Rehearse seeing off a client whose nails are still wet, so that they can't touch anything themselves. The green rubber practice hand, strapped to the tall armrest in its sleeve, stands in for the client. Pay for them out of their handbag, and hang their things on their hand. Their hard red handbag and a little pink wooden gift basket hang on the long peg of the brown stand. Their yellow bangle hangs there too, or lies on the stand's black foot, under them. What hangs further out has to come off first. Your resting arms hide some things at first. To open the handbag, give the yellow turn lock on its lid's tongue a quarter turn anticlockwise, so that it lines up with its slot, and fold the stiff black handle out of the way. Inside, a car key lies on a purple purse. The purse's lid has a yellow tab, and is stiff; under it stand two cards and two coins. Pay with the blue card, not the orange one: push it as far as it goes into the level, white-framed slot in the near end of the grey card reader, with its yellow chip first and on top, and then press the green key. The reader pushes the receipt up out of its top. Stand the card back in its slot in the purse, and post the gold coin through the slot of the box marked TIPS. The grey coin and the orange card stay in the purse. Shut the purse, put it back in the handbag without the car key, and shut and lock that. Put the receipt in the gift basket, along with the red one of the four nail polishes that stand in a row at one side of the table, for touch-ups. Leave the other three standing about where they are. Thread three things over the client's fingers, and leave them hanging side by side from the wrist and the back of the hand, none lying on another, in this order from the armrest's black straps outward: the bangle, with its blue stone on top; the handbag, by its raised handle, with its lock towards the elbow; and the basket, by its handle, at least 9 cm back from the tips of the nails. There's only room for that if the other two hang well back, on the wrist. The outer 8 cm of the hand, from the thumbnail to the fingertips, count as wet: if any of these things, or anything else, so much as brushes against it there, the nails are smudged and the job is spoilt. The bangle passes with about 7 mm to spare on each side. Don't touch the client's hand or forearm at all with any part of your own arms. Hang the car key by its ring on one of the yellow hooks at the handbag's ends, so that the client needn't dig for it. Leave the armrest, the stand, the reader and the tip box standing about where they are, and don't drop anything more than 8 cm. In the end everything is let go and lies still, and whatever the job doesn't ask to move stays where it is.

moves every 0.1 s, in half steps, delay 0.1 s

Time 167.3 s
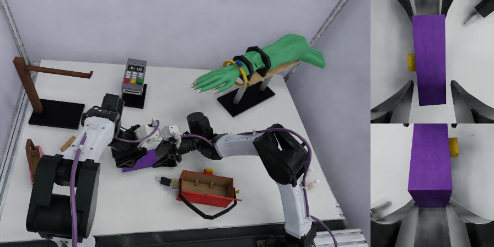C553 R513711359409528469467499595036 L499698351556581517529500404051

hold
hold
L486478501500498502500
L472456497500496502500
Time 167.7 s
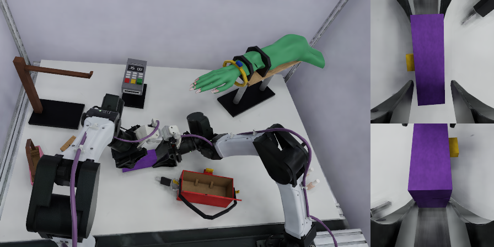C553 R513711359409528469467499595036 L499698351556581516529499404051

L472442505494484504500
L477432521492472506500
L485434527489460511500
L489444525483452511500
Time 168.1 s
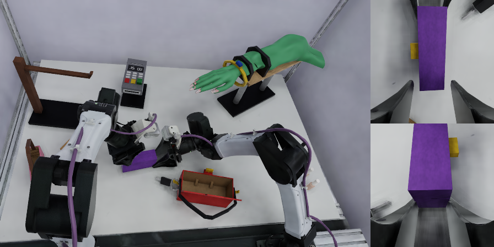C553 R513711359409528469467499594036 L496692352554582517536496407051

L487460523479448513495
L489472521475446513495
L489486521473446513494
L489494521473444513500
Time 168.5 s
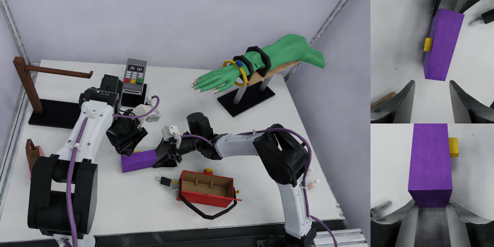C553 R513712359409528469467499594036 L496686355546586520556490418047

L489496519473446513500
L489498519475446513500
L491498516477446515500
L491500512477446515500
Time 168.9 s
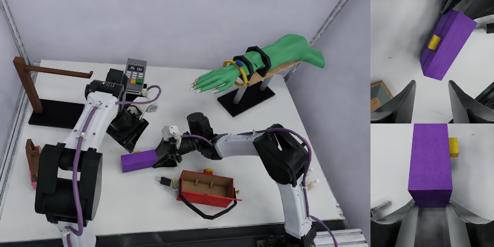C553 R513712359409528469467499594036 L495686358536592517576481438045

L493500510477446515495
L494498510479444515495
L496496510479444517495
L498496510479444517500
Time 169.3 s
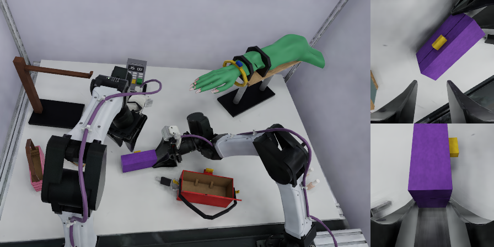C553 R513712359409528469467499594036 L495687359528595513588480458040

L501494512479446519500
L503498512477446519500
L504500510475446519500
L506504510475448521500
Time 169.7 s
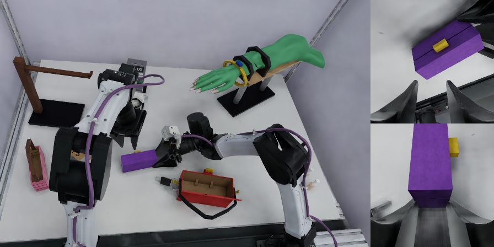C553 R513712359409528469467499594036 L497688361519598506597482482039

L508508510475448521500
L511510511473448521500
L513512513475450521500
L511512511475454521500
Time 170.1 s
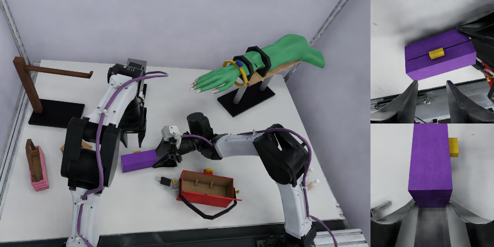C553 R513712359409528469467499594036 L500691365512599495599489510039

L506510506481462519500
L504508500485472515500
L500508498491478512500
L500508500493484512500
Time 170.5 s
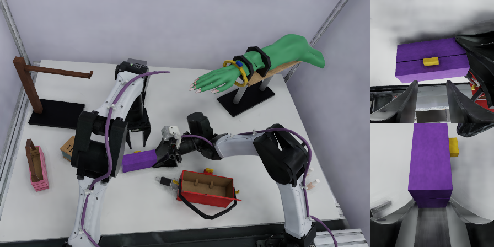C553 R513712359409528469467499594036 L502693366508599488597495525039

L500512504495486512500
L500514506495488512500
L498508506498492510500
L494502506500494508500
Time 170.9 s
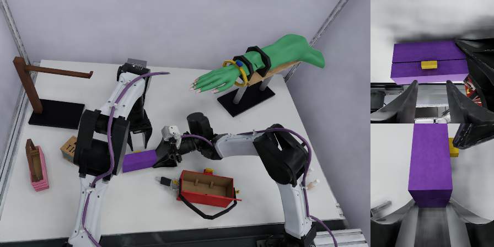C553 R513712359409528469467499594036 L503696365507598484595499532039

L494496506502498508500
L494496506502498508500
L492496506502500508500
L492496506502500508500
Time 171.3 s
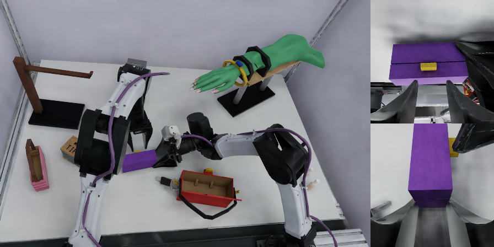C553 R513712359409528469467499594036 L503696366506598484595499533039

L494496506502500506500
L496498502
hold
hold
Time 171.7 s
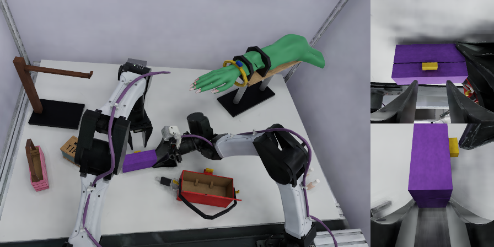C553 R513712359409528469467499594036 L502696366504599485595501533039

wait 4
L500510500
L500518500
L500526498
L500526498
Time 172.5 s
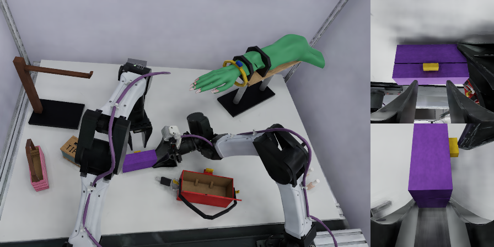C553 R513712359409528469467499594036 L502696366504599485595501533039

L498528496498498500500
L498526498
L498530496
L498532494
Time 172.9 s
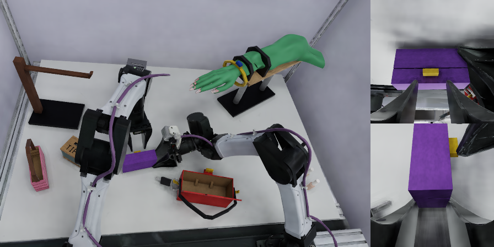C553 R513712359409528469467499594036 L502698366504599485594502533039

L498530496
L498522498
L498518498
L498514498
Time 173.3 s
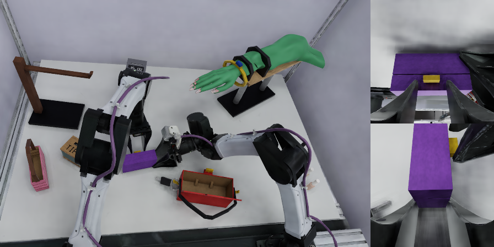C553 R513712359409528469467499594036 L502701366504599485594502533039

L498512496
L498512496
L498512496
L498510496
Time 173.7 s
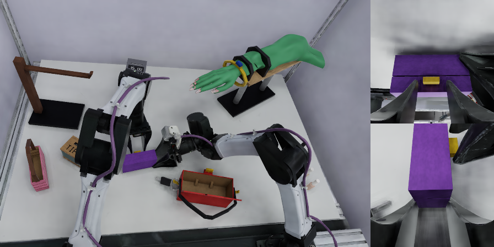C553 R513712359409528469467499594036 L502702366503599484594502533039

L498506498
hold
hold
hold
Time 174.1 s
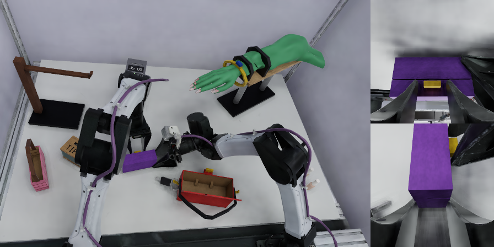C553 R513712359409528469467499594036 L502703366503599484594502533039

hold
hold
L500496500500498500495
L500496500500498500495
L500498500500500500495
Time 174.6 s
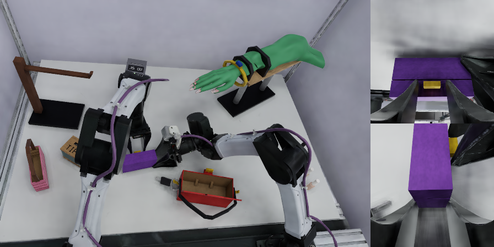C553 R513712359409528469467499594036 L502703366503599484594502533036

L502496500502500500495
L500498498500500500495
L500498500500500500495
L500496500502500500495
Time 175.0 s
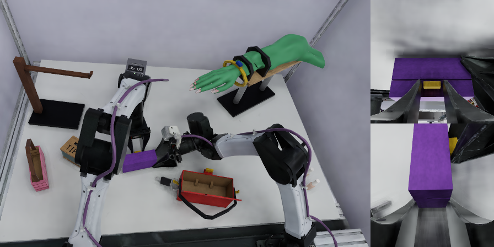C553 R513712359409528469467499594036 L502703365503599484594502534029

L500496500502500500495
L500496500502500500495
L500496502502500500495
L500496502502500500495
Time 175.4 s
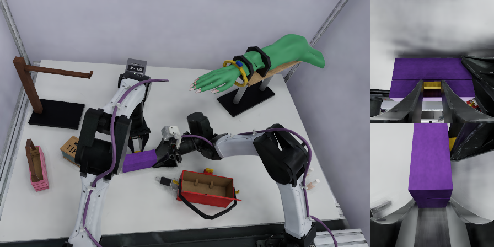C553 R513712359409528469467499594036 L502703365503599484594502534023

L500496502502500500495
L500496502502500500495
L500496502502500500495
L500496502502500500508
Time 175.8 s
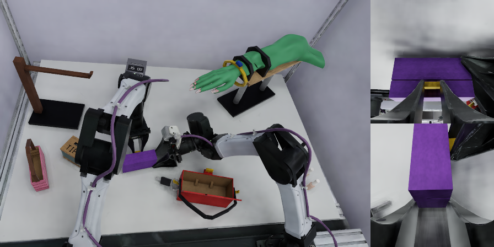C553 R513712359409528469467499594036 L502703365503599484594502534022

L500496502
L502484498508500502500
L502474494516500505500
L503464488522500507500
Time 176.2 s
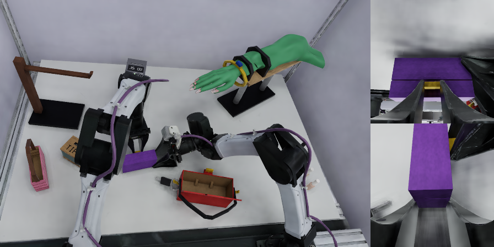C553 R513711359409528468467499594036 L502703365503599486594502534022

L505458486526500509500
R500504504 L507460482526500509500
R500508506500504496490 L511464477524500509500
R500510506500506494490 L513470471522500507500
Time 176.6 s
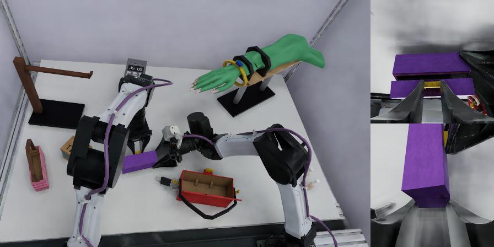C553 R513710358409526466465498593036 L502698363499600499594502534022

R502510508500506494490 L512474467520498507500
R502510506500506494490 L514482463520498507500
R500508508500504496490 L514488461520498507500
R500506508502504496490 L516494459520498507500
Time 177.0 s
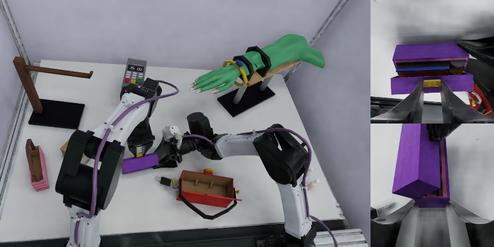C553 R513711357410526466464500593036 L504694358494599514594501533022

R498502508 L516500459518498507500
R496500508 L516506463518496507500
R496496508 L515510471516496505500
R496494508 L513510477512498505500
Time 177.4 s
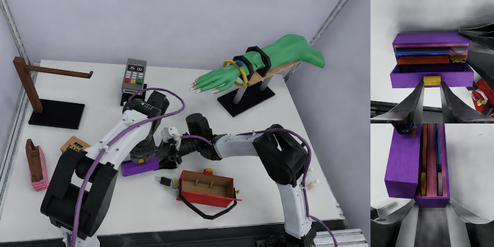C553 R514712357410529467466501594036 L506693352490596526594501534022

R496492506 L511508485506498504500
R496490504 L509512486504498504500
R496492504 L509516482504500502500
R496490504 L511518479506500502500
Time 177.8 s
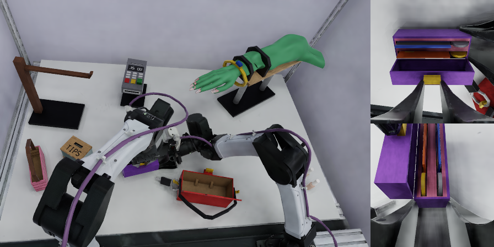C553 R514712357410529467466500594036 L507694350488594531594501535022

R496490502 L511520477506500504500
R496492502 L511520481
R496490502 L509518486
R496492502 L507518488
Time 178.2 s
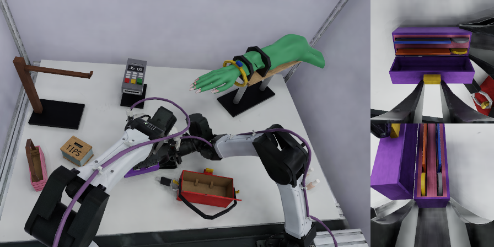C553 R514713357410529467466500594036 L507694348486592537594501535022

R496492502 L507516490494500500500
R496492502 L507516490494500500500
R496492502 L507516490494502500500
R498492500 L507514490492502498500
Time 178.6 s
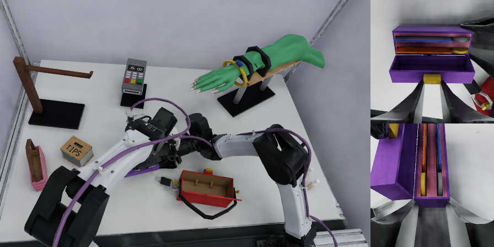C553 R513713358410529468466500594036 L507695348485592537593501536022

R498492500 L508514492492502498500
R498492500 L506512492494502498500
R498492500 L506512494494502498500
R498492500 L504512494494502498500
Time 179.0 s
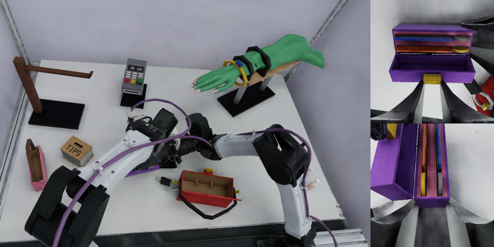C553 R513713358410530468467500594036 L507695348485592537593501536022

R498492500 L504510494
R496494498 L504508496
R496494496 L502506498
R496494496
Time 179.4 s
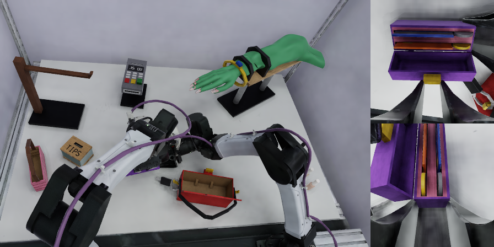C553 R514713359410530469467499595036 L508696347486593534594501535022

R496494496
R498494496 L498498502
R500496494 L498496504
R502500494 L498496504
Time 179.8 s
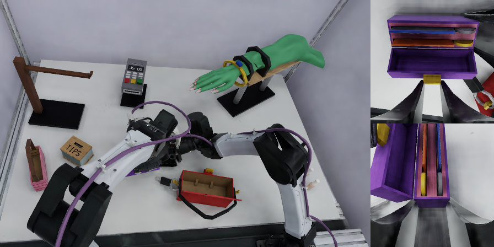C553 R513712359409529469468498595036 L508697346486593533594501535022

R502500494 L498496506
R502502494 L498496506
R502502492 L498496506
R502502492 L498496506
R504502494496498500515 L498496504502500502490
R504502494496498500515 L500496504
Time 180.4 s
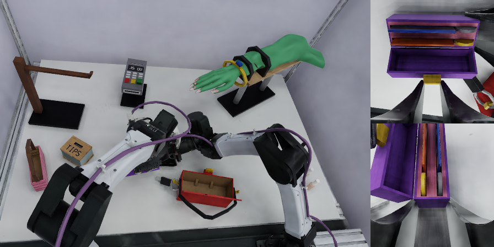C553 R513711360409529470468498595036 L508697346486593533594501535022

R502502494498498500515 L500496504
R504508492 L500496508
R504512490496500494500 L501494512506498500490
R504512492496500494500 L501494512506498500490
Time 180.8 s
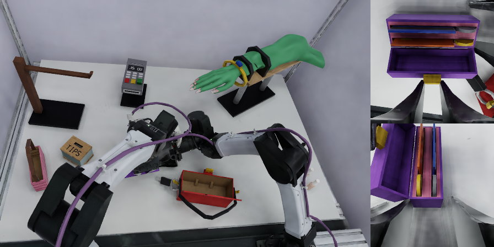C553 R513710360409527469467496594050 L508697345486594532594503534022

R504512492496500494500 L501494512506498500490
R520506497496500494500 L501492514
R536502502496500494500 L499488516506498500490
R555492509496504498500 L499486518
R571482515498508502500 L497484520
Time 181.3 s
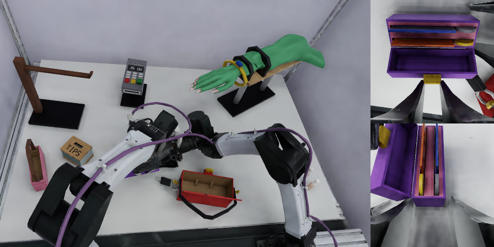C553 R514709359409527467466498594050 L508697346486594532594502534022

R587472518498514504500 L497484518
R591466524500518508500 L497482516
R583466522500518510500 L499482516
R579462518500518510500 L497482514
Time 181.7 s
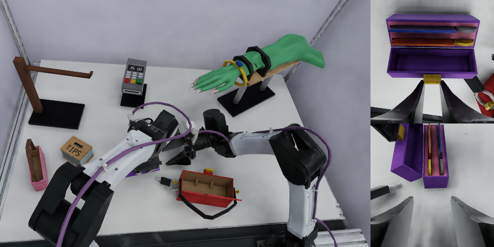C553 R527703362406522473472497596050 L508697346486594532594502534022

R579462516498518510500 L497484514
R579460514496520508500 L497484512
R583456512496522508500 L496486510
R582456508496522508500 L494490506
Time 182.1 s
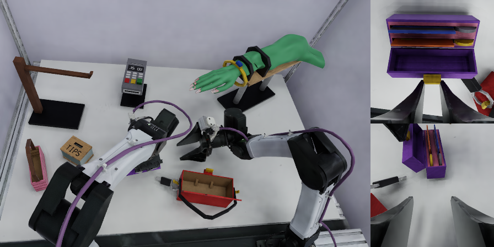C553 R536696363404517479478495597050 L509696347487593534594501534022

R580460502494522506500 L492496502
R580462500494524506500 L494498502500494502490
R582464500492526506500 L498498504498488502490
R582468498492526504500 L502498506498482502490
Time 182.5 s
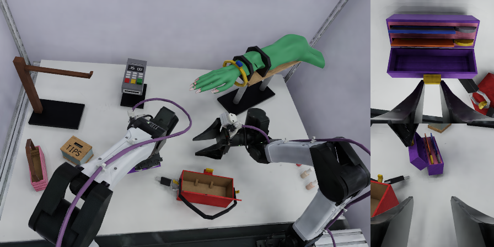C553 R548686363401511487487494599050 L509695348487593534594500535022

R582468502492526504500 L506500508498474500490
R582468504492526504500 L508504508498468500490
R582474506490526504500 L510504506496466500490
R582476506488526507500 L510502506496464500490
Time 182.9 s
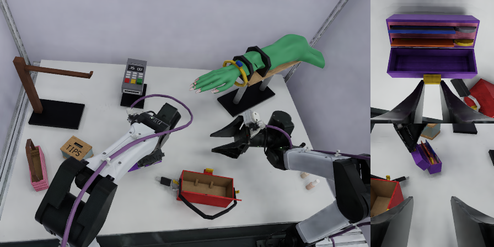C553 R560676362400506497497492600050 L509694351483593533589500545021

R580476508486526507500 L510502506496462500490
R578478508486526507500 L510502502496462502490
R573478508486526507500 L512502501496460502490
R564484507486524507500 L510504502496462502490
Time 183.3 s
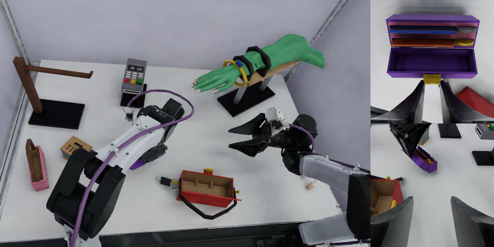C553 R573666363400501508508491599050 L511694356478593529579500561021

R552492507484522507500 L508504500496464502490
R539504510484518505500 L504504494496472502490
R525514511484514505500 L506504498496466504490
R515522511484512503500 L508504500496462504490
